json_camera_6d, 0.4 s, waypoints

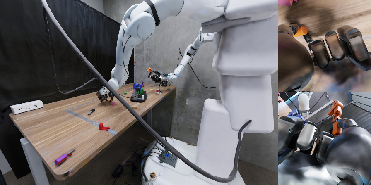R 119 -197 983, -51 -45 -74, 68 -74 -2, 11, tips -18 -151 240, -19 -172 241, -5 -143 145, 21 -138 143, 37 -147 131. L -250 71 838, 8 78 61, -98 -4 19, 13, tips -39 155 227, -40 180 226, -20 155 132, 0 156 130, 15 166 116. Camera 294, 0 -97 -26
{"right": {"position": [0.119, -0.197, 0.983], "rotation": [0.532, 0.510, -0.676, 0.677, -0.736, -0.022], "gripper": 0.011, "thumb": [-0.018, -0.151, 0.240], "index": [-0.019, -0.172, 0.241], "middle": [-0.005, -0.143, 0.145], "ring": [0.021, -0.138, 0.143], "little": [0.037, -0.147, 0.131]}, "left": {"position": [-0.250, 0.071, 0.838], "rotation": [-0.173, 0.619, -0.766, -0.981, -0.042, 0.188], "gripper": 0.013, "thumb": [-0.039, 0.155, 0.227], "index": [-0.040, 0.180, 0.226], "middle": [-0.020, 0.155, 0.132], "ring": [0.000, 0.156, 0.130], "little": [0.015, 0.166, 0.116]}}

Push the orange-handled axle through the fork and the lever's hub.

{"right": {"position": [0.112, -0.202, 0.974], "rotation": [0.574, 0.479, -0.664, 0.604, -0.795, -0.052], "gripper": 0.000, "thumb": [-0.018, -0.151, 0.240], "index": [-0.019, -0.172, 0.241], "middle": [-0.005, -0.142, 0.145], "ring": [0.021, -0.138, 0.143], "little": [0.037, -0.147, 0.131]}, "left": {"position": [-0.257, 0.045, 0.844], "rotation": [-0.149, 0.605, -0.782, -0.986, -0.033, 0.163], "gripper": 0.000, "thumb": [-0.039, 0.155, 0.227], "index": [-0.040, 0.180, 0.226], "middle": [-0.020, 0.155, 0.132], "ring": [0.000, 0.156, 0.130], "little": [0.015, 0.166, 0.116]}}
